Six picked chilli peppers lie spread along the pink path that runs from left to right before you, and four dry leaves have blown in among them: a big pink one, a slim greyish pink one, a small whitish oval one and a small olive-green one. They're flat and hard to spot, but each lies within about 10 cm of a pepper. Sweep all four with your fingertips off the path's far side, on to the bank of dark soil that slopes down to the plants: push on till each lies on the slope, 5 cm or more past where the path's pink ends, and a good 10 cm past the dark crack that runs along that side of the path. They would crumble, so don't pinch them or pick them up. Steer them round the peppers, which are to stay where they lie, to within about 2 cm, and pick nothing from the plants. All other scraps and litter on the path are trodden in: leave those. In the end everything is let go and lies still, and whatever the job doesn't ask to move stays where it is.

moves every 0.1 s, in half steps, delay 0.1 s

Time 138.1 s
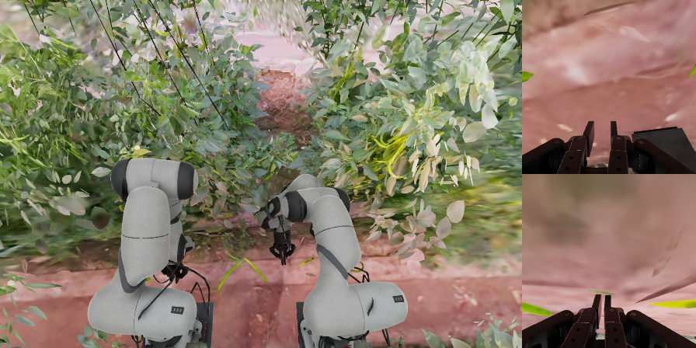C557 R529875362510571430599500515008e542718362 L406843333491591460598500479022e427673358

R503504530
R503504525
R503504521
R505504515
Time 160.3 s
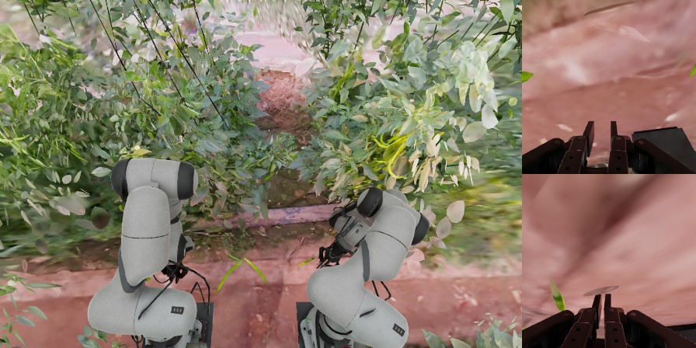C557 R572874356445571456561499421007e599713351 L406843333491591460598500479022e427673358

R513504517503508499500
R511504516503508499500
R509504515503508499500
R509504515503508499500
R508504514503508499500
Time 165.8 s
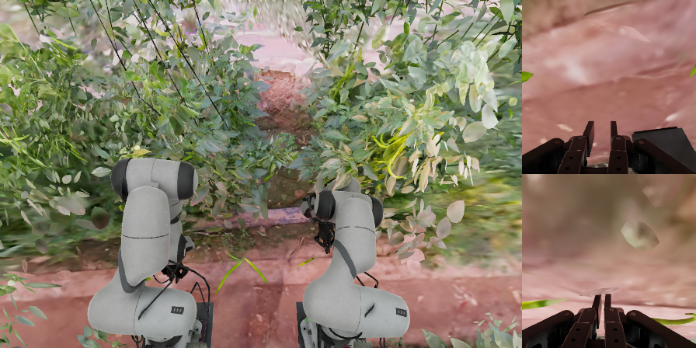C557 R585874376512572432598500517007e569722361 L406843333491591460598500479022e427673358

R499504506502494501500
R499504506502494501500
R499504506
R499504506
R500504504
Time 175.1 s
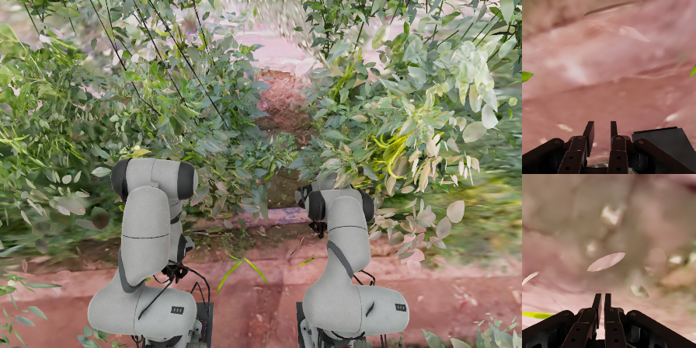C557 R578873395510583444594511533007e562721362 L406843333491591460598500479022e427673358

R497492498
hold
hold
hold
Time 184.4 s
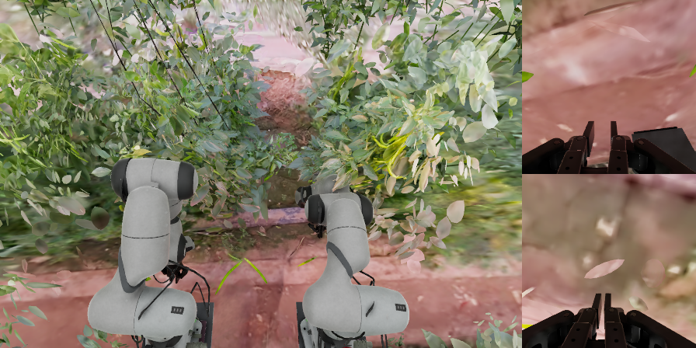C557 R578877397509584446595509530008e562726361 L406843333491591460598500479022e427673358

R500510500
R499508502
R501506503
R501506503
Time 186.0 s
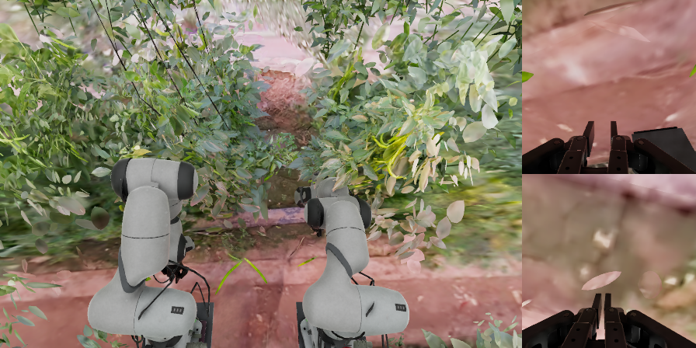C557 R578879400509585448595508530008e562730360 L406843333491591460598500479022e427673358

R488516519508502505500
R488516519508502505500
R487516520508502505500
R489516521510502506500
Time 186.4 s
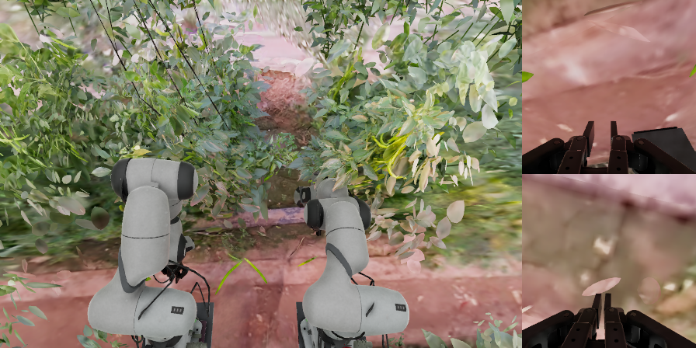C557 R577880402509586449595508530008e562731359 L406843333491591460598500479022e427673358

R489516521510502506500
R489516521510502506500
R490516520507502507500
R489516521507502507500
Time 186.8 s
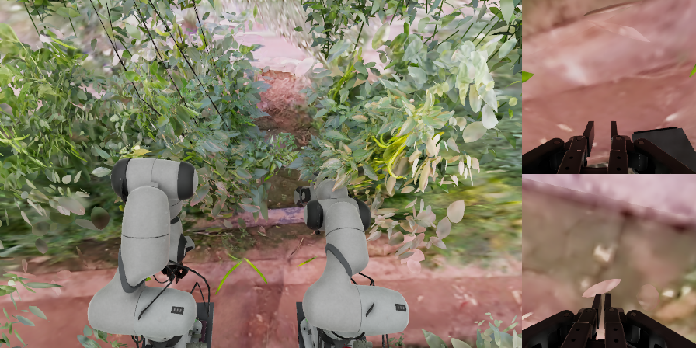C557 R576881404508587451595508530008e562732359 L406843333491591460598500479022e427673358

R489516521509502508500
R488516519509502508500
R488516519509502508500
R490516520509502508500
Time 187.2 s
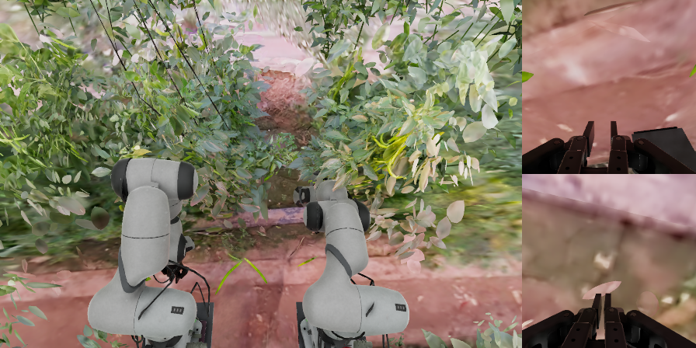C557 R576882406508588453595508531008e562733358 L406843333491591460598500479022e427673358

R490518520509502508500
R492518521509502508500
R491518522509502508500
R491518522509502508500
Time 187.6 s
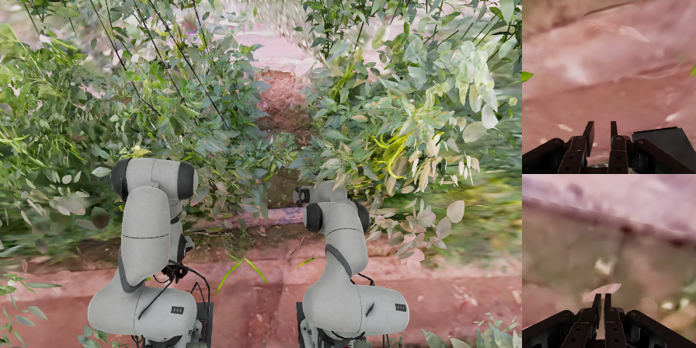C557 R575883408508589455595507531008e562734358 L406843333491591460598500479022e427673358

R491516518509502508500
R494514513507502507500
R494512510507502507500
R495512508506502509500
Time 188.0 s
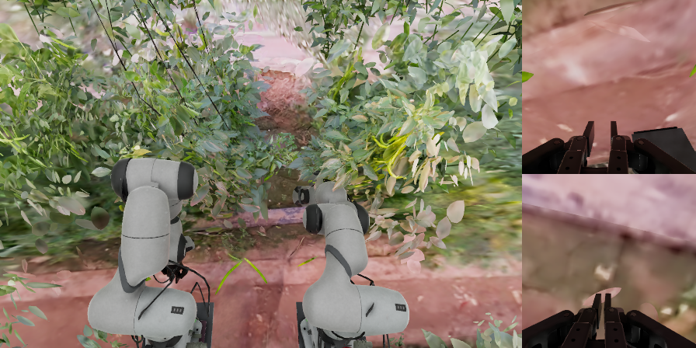C557 R575883409507589456595507531008e562736357 L406843333491591460598500479022e427673358

R495510508505502508500
R497510505505502508500
R498508503503500507500
R499506502
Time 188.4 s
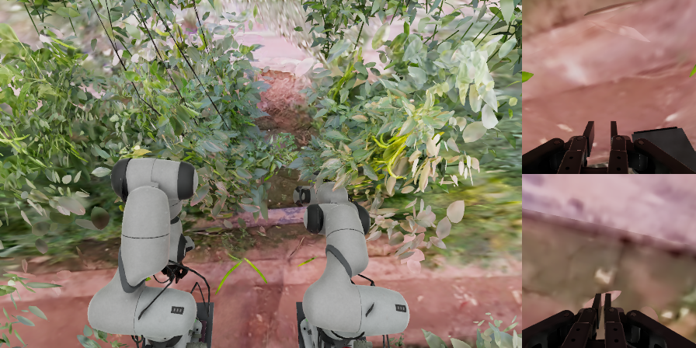C557 R574884410504590457595509529008e562736357 L406843333491591460598500479022e427673358

R498506499
R498506499
R498506499
R498504499
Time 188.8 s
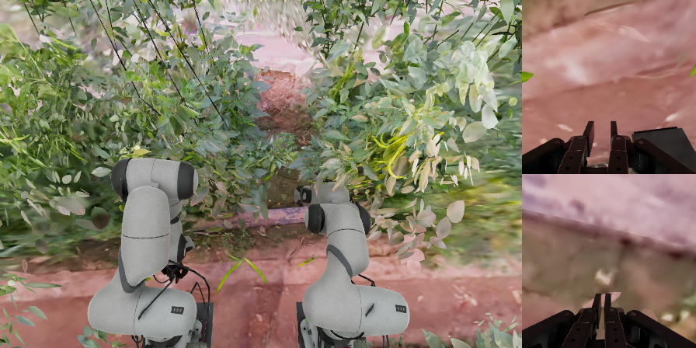C557 R574884410504590458595510530008e563736357 L406843333491591460598500479022e427673358

R498504499
R498504499
R498504499
R498504499
R498504499
R498504499
R499496497501500498506
R500486493501500498506
R504456479495500492500
R511426464489500488500
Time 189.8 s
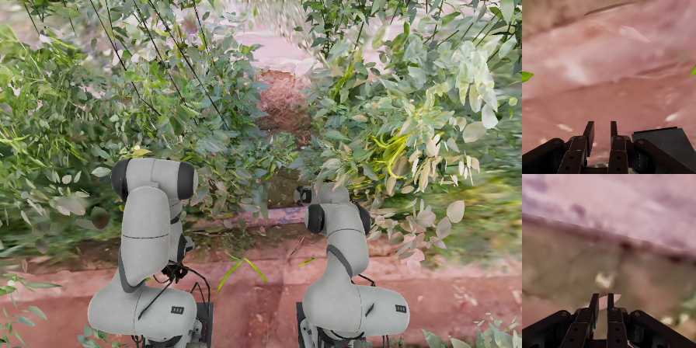C557 R574884411503591459595510530013e563734358 L406843333491591460598500479022e427673358

R514398452485500483500
R519372446482500477500
R522356445481500474500
R526348443480500471500
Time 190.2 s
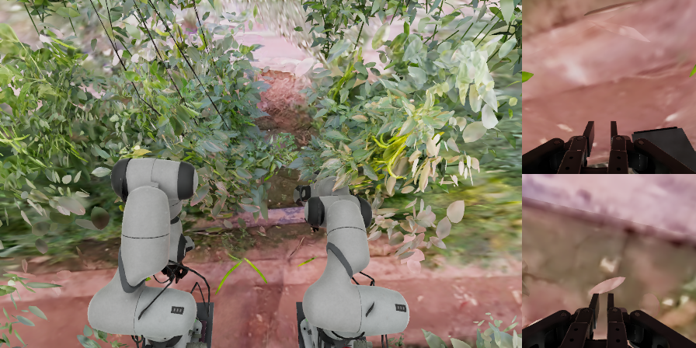C557 R574876407507589455595508530013e561725361 L406843333491591460598500479022e427673358

R524374447484500476500
R522402453487500480500
R521428459489502484500
R521446466490502486500
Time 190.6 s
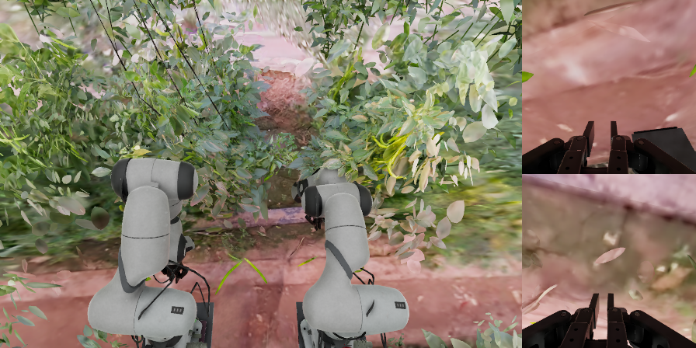C557 R574866404512587452595504531013e558714364 L406843333491591460598500479022e427673358

R521452473491502488500
R520454479493502489500
R515456483495502490500
R508464486495500492500
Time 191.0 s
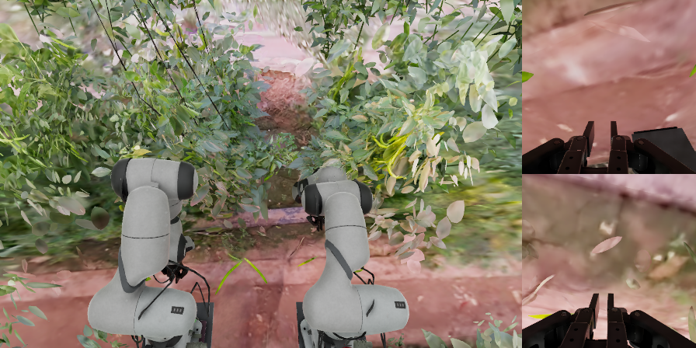C557 R577863402515586451595501530013e557710364 L406843333491591460598500479022e427673358

R503478488
R500492488
R500502493
R502508497
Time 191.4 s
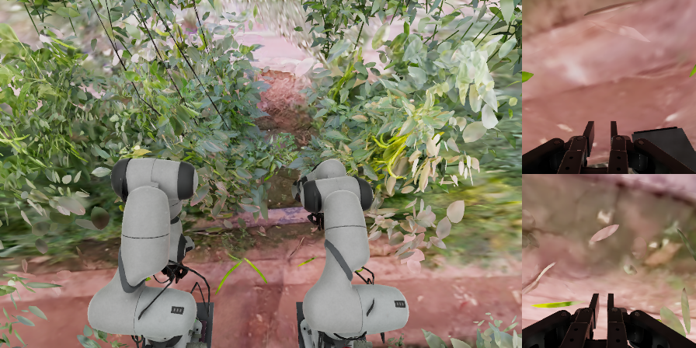C557 R577859400517584449595499530013e556706364 L406843333491591460598500479022e427673358

R502508501
R501508506
R500508507
R500508507
R500508507
R500508507
R500508507
R500508507
R500508504
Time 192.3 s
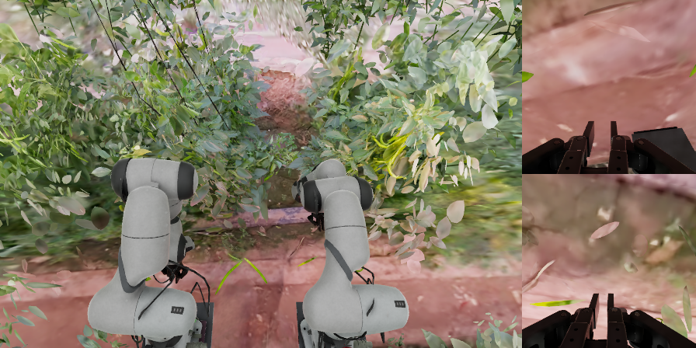C557 R577860400517584449595499530013e556707364 L406843333491591460598500479022e427673358

R501508503
R499506502
hold
hold
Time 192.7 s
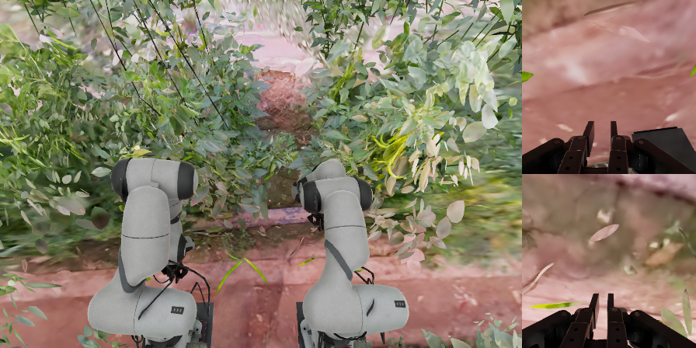C557 R577861401517585449595499530013e556707364 L406843333491591460598500479022e427673358

hold
hold
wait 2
R519490477502494504500
R537482455505486508500
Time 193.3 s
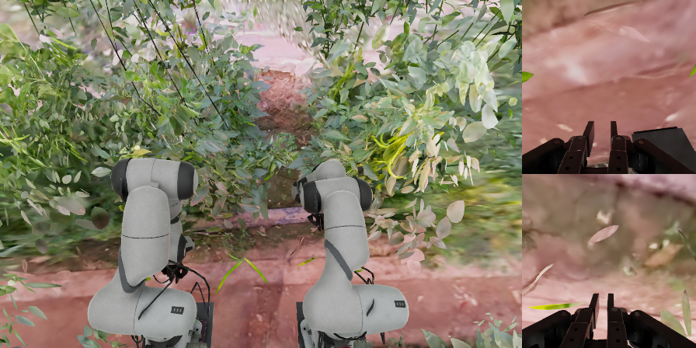C557 R577861401517585450595499531013e557707364 L406843333491591460598500479022e427673358

R551474437506480509500
R559458421505478510500
R557446416505476510500
R549440417505478510500
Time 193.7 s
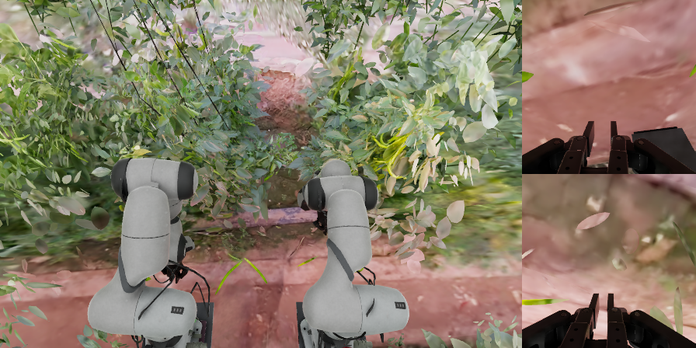C557 R586862394519588456592501540013e560702364 L406843333491591460598500479022e427673358

R532444433504482509500
R523446441504484509500
R520450449503486507500
R520454453503488507500
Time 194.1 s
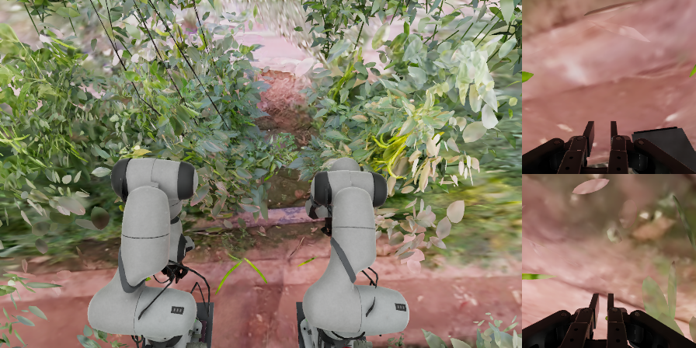C557 R592858387519590460588503548013e563694364 L406843333491591460598500479022e427673358

R518458457502488504500
R517462461502490504500
R514466466502492504500
R512466470501492506500
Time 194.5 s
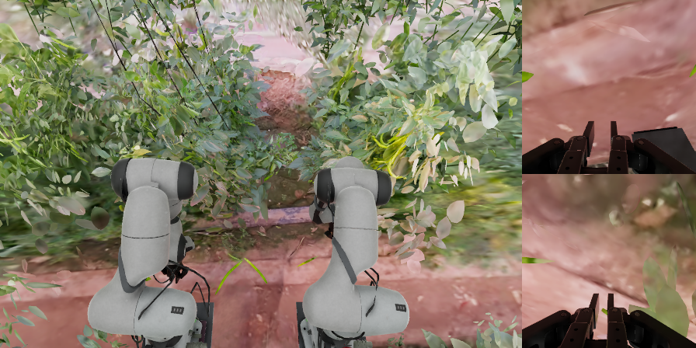C557 R595856382519590462586503552013e565690363 L406843333491591460598500479022e427673358

R512468472501492506500
R514468473502494504500
R512468477501494503500
R508470479
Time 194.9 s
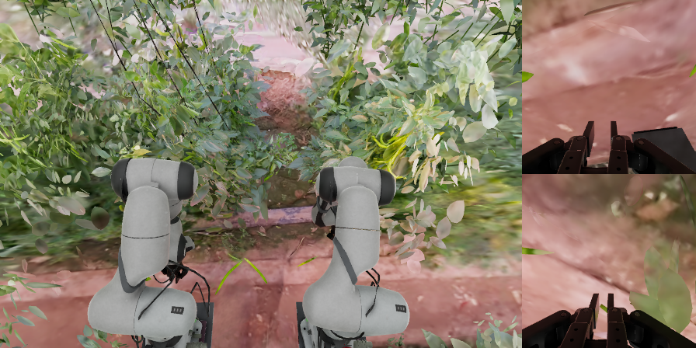C557 R597855380519591463584504554013e566688363 L406843333491591460598500479022e427673358

R502472485
R500474488
R502476489
R502476489
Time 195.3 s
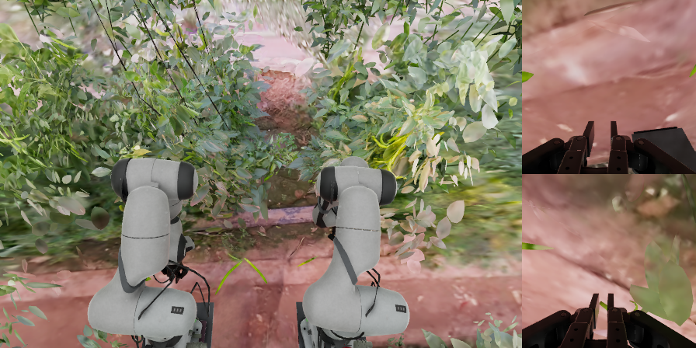C557 R597854379519591463584505555013e566687362 L406843333491591460598500479022e427673358

R501478491
R501484494
R500492496
hold
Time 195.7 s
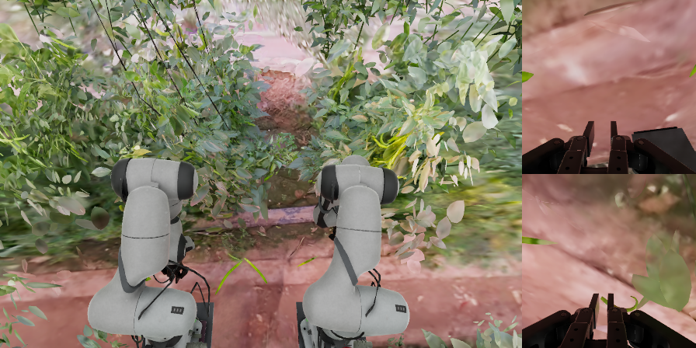C557 R597851378519591463583505555013e566685362 L406843333491591460598500479022e427673358

hold
R502504501
R501504503
R501504503
R501504503
R501504503
R501504503
R501504503
R501504503
R503506502e502504501
R511508497501498503500e510506499
R522514490503494507500e523508498
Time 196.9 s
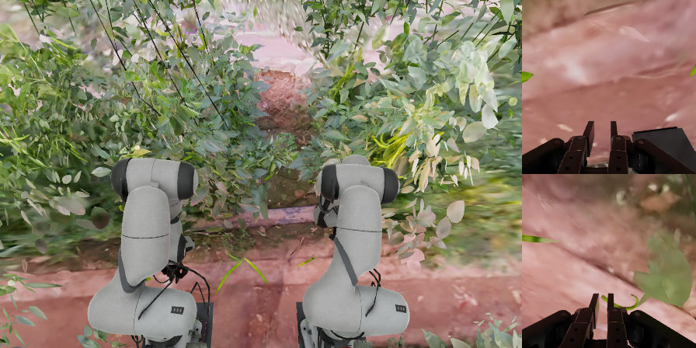C557 R597851378519591463583505556013e567684362 L406843333491591460598500479022e427673358

R538520481503492511500e540512497
R551526468504490517500e558514494
R560530457506486520500e574516487
R566532447508484521500e586516483
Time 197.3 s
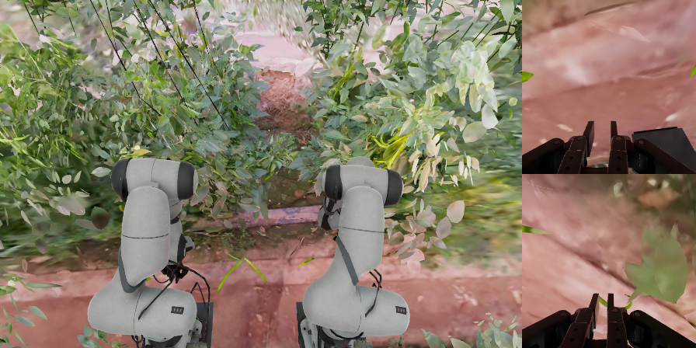C557 R604854375516593466578508561013e572686361 L406843333491591460598500479022e427673358

R570532440510482522500e594518478
R571532436511480524500e598518471
R571532431513476525500e602520465
R570530426514476523500e606520458
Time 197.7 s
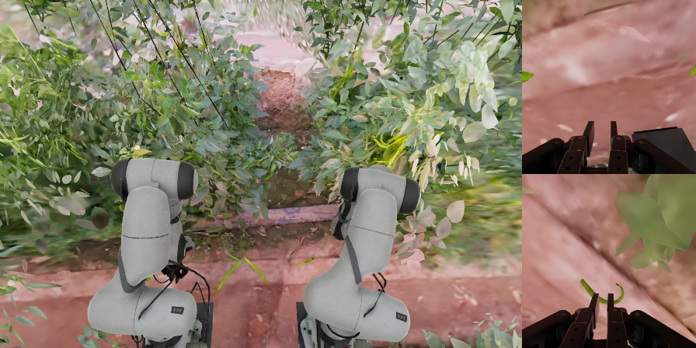C557 R617858366510595472570513571013e585688357 L406843333491591460598500479022e427673358

R566530421517476522500e606520451
R561528418519474519500e606520443
R555526416518474516500e603522437
R550522416519474512500e599520432
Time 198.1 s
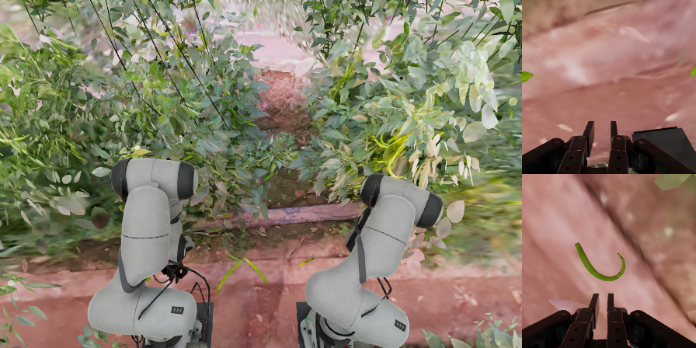C557 R630862353506598481557513581013e600691350 L406843333491591460598500479022e427673358

R545520417520474510500e594520429
R541516419519474507500e586518426
R538512420516476505500e578518428
R533510424515476502500e567516431
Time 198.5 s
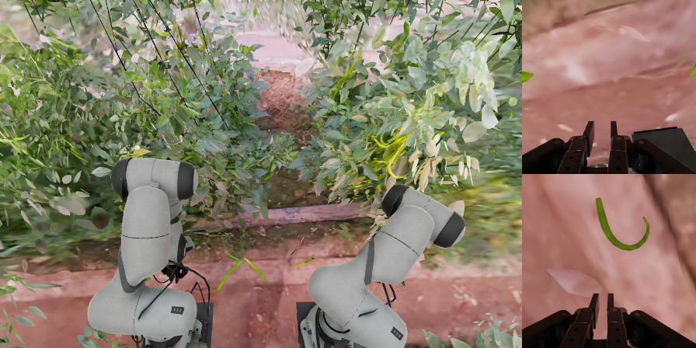C557 R638864339505599490545507589013e613694340 L406843333491591460598500479022e427673358

R529508431512478500500e556514436
R521506440510482499500e549512441
R511506452508486498500e542510448
R502504466507490500500e532508456
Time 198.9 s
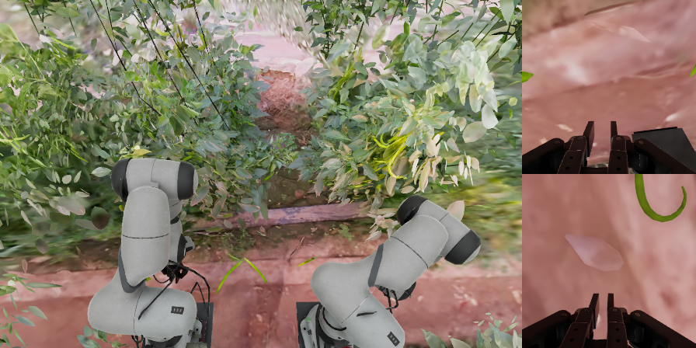C557 R644865328507600495535502594013e620696332 L406843333491591460598500479022e427673358

R498502480506494501500e522506469
R496502491e515504479
R494502499
R494502499
